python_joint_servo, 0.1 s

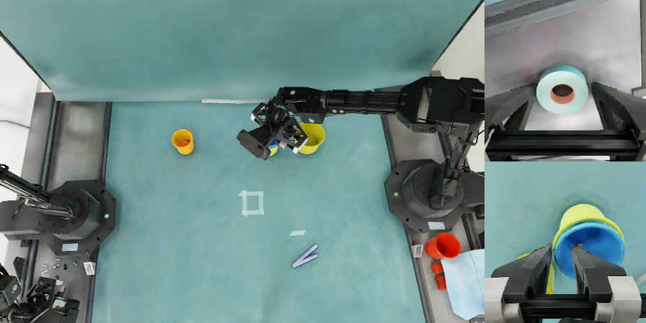R joints -23 18 8 1 63 -69, 166 -81 86, -1 1 -100, 71 71 0, 20. L joints -100 -1 54 1 36 -87, -234 508 12, -1 -1 -100, -97 26 1, 58. Camera -240 20 976, 37 0 -93, -6 -100 -2
right.servo_j([-0.407, 0.319, 0.143, 0.016, 1.101, -1.203])
right.gripper.move(0.020)
left.servo_j([-1.748, -0.011, 0.943, 0.021, 0.624, -1.512])
left.gripper.move(0.058)

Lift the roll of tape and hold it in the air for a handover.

right.gripper.move(0.017)
left.servo_j([-1.753, -0.072, 0.929, 0.019, 0.700, -1.514])
left.gripper.move(0.018)
